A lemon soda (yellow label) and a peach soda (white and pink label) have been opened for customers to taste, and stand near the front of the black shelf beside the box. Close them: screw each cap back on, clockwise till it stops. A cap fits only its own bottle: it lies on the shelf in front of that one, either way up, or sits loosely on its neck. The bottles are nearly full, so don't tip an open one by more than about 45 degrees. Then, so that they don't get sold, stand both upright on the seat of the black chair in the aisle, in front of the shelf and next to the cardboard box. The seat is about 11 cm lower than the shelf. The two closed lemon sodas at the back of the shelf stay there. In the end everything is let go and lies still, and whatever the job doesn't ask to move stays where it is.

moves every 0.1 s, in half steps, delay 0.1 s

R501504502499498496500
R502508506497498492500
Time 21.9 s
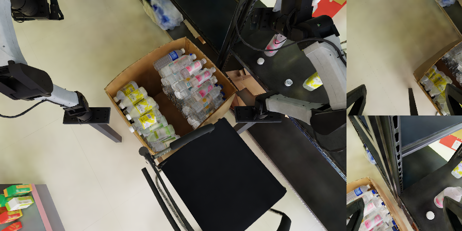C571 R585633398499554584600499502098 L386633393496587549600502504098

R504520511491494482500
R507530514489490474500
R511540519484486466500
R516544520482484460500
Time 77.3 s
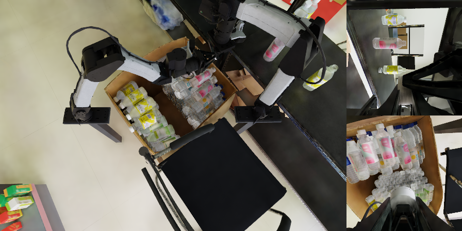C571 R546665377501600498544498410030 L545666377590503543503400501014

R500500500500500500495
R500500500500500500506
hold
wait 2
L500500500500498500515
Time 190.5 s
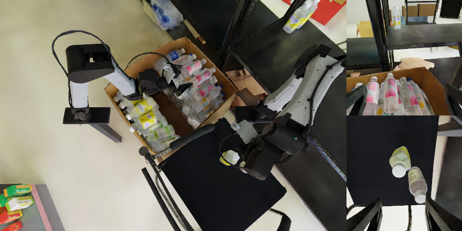C571 R566672278501600501584498555054 L515684365589514544545500410097

hold
hold
hold
hold
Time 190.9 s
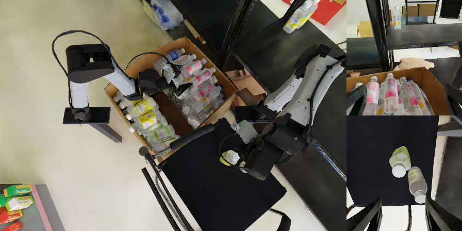C571 R566672278501600501584498555054 L515684365589514544545500410097

hold
hold
hold
hold
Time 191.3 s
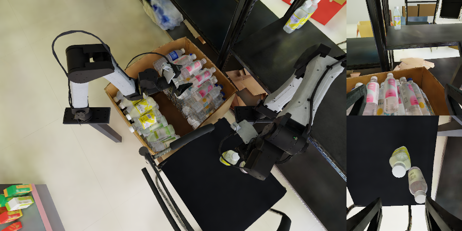C571 R566672278501600501584498555054 L515684365589514544545500410097

done
